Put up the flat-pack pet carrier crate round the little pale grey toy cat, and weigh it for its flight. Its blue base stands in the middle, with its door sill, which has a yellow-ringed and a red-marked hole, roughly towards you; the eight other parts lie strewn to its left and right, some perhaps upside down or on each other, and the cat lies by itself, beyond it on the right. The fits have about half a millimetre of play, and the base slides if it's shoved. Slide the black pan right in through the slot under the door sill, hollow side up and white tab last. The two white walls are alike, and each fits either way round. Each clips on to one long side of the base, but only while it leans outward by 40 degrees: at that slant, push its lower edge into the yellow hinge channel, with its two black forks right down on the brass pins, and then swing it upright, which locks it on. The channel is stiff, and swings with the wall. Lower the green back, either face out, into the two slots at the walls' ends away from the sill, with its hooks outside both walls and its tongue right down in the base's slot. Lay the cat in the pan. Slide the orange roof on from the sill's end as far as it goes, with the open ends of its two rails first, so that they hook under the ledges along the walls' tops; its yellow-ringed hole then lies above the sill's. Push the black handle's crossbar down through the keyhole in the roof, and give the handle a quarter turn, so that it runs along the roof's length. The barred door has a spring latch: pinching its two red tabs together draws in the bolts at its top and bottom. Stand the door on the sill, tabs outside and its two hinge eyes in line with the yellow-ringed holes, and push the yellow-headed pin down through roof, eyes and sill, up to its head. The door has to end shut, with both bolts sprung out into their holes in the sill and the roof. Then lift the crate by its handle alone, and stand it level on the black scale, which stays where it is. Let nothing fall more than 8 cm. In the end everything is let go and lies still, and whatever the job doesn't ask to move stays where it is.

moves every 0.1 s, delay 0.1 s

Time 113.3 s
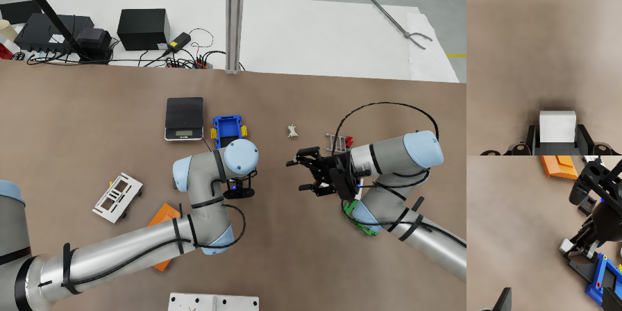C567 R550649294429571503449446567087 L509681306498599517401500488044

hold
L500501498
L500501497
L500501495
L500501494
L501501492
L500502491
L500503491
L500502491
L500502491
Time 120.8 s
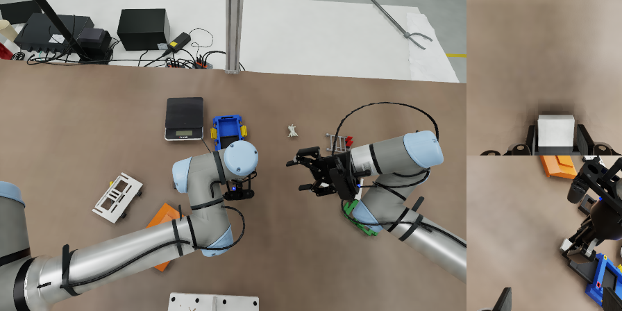C567 R550649294429571503449446567087 L509681306498599517401500488044

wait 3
L500500498
L501500496
L501500495
L501500494
L501501492
L500501492
L499502492
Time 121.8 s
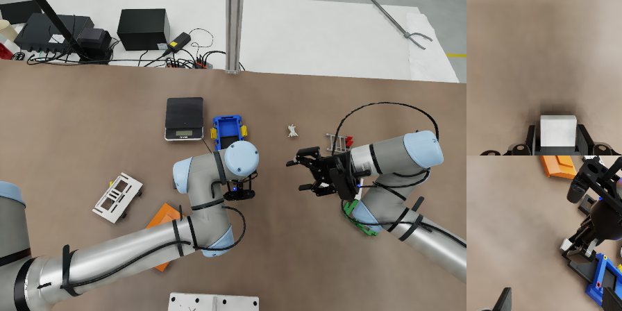C567 R550649294429571503449446567087 L510681305498599517401500488044

L499502492
L499502492
L499502491
L499502491500499501500
L499502491
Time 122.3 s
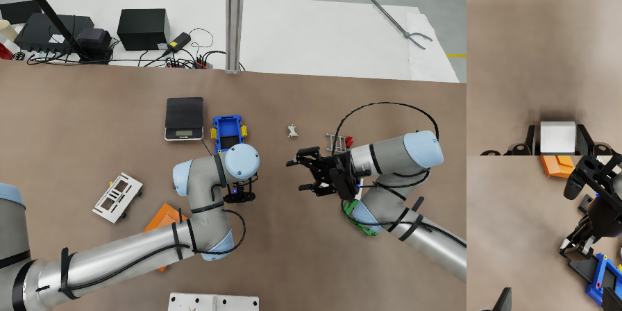C567 R550649294429571503449446567087 L510681303498599517401500488044

L499502492
L500502492
L500502492
L500502492
L499502491
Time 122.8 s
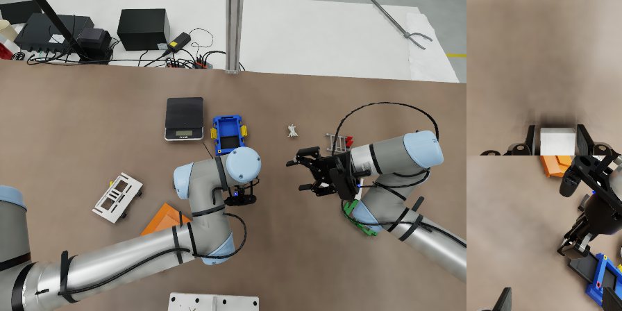C567 R550649294429571503449446567087 L510681301498599517401500487044

L499502491
L499502491
L499502492
L499502492
L499502492
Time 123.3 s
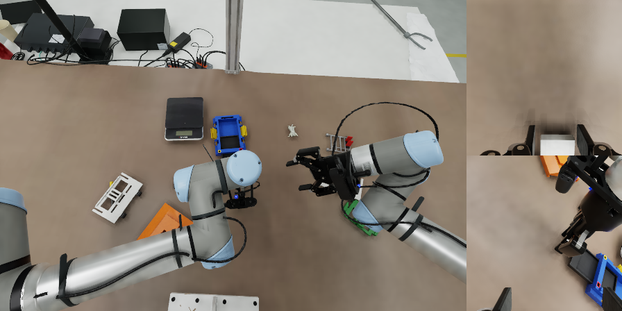C567 R550649294429571503449446567087 L510681300498599517401500487044

L499502492
L499502492
L500502492
L500502492
L500502492
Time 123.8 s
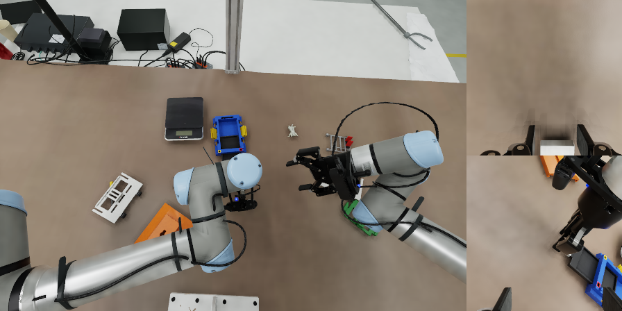C567 R550649294429571503449446567087 L511681298498599517401500487044

L499502491
L499502491
L499502491
L499502492
L499502492
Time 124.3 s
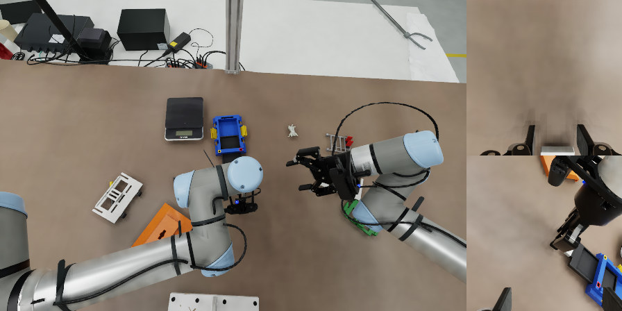C567 R550649294429571503449446567087 L511681296498599517401500487044

L499502492
L499502492
L499502492
L499502492
L499502492
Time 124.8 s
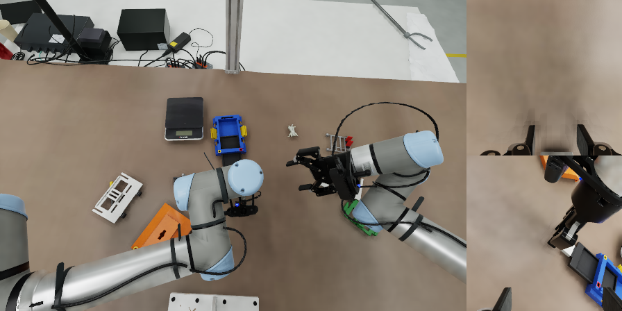C567 R550649294429571503449446567087 L511681294498599517401500487044

L500502491
L500501491
L500501491
L499501497
L498501503
